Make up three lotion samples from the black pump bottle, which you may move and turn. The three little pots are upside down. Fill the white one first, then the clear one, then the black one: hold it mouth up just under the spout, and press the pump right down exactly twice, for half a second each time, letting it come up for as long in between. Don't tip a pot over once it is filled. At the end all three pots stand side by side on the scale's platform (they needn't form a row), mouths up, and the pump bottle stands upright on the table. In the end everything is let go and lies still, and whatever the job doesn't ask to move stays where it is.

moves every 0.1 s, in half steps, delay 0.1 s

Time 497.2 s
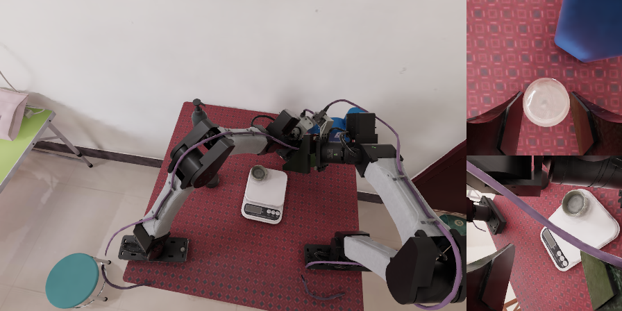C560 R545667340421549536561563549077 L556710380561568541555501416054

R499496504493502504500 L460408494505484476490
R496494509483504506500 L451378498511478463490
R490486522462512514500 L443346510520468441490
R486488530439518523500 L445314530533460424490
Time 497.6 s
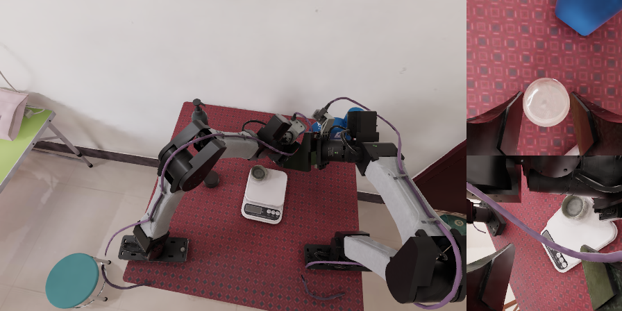C560 R545666342421548537561563549077 L547709373561568542560496420054

R481486535413526532500 L443282540544450405490
R477482535396530538500 L442258547552446393490
R473474538386532542500 L434242544556440384490
R470470541381534545500 L421232545559438380490
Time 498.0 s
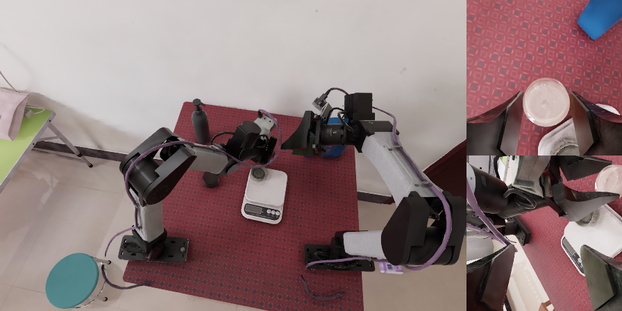C560 R542662351418549531556581520077 L532696372565544562574482436054

R466460552379534545500 L420238539558440384490
R462454563377534546500 L417246533557444388490
R451454571386530542500 L432278526550454406490
R441460571394526538500 L440308518542464424490
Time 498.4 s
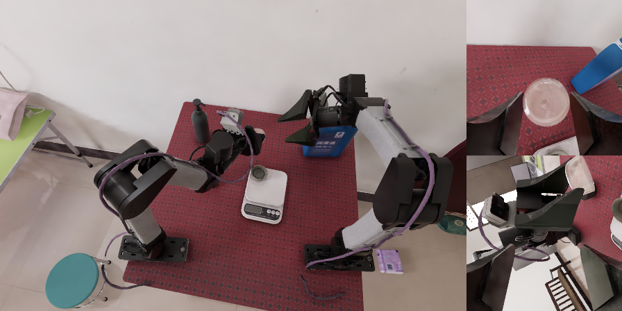C560 R538653366413544523535587465077 L520672376551501586577457454054

R436476556412518530500 L458346513533476444490
R430490545432512524500 L471374508528484459490
R442506526450508516500 L478396504523490471490
R453514518466506511500 L484410501520494478490
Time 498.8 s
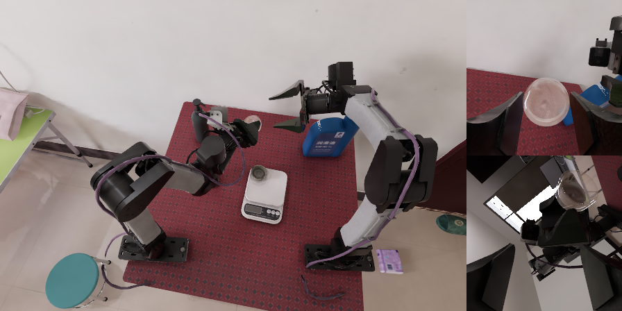C560 R531649373410540518522577440077 L516663378543488590574449457054

R469518510475502507500 L486416501518496480490
R481524506478502504500 L488416500519496482490
R486530501480500502500 L490424500517498482490
R487532499480500502500 L492446502512498487490
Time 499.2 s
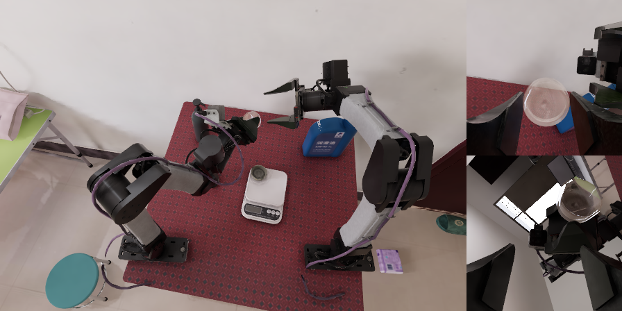C560 R527647375409537518518575436077 L515656378540480589572446456054

R487534497480498502500 L497472505507498494490
R487534497480498502500 L501490504
R489532494482498500500 L505496503
R493524493486498501500 L505496503
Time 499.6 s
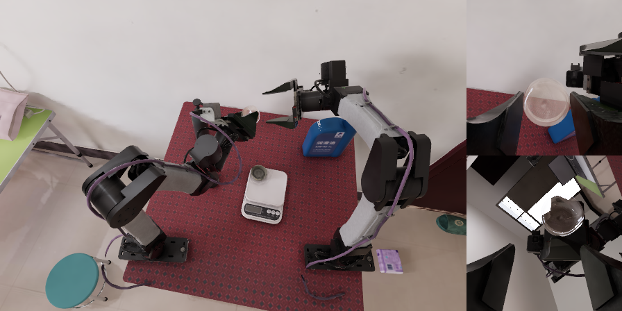C560 R526649376409538517518572433077 L514653378539477589570445455054

R497510495492498502500 L505498503
R499504494 L504502501
R499502496 L502506502
L502508500
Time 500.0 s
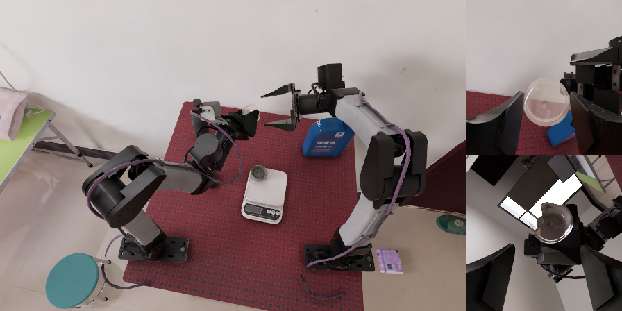C560 R526651375409538514518570430077 L514651378539475589570445455054

L502508500
L502508500
L502506500
L502506500
R492506500 L502506500
R482510502 L502506502
R462518506 L500506502
R448522513 L500506502
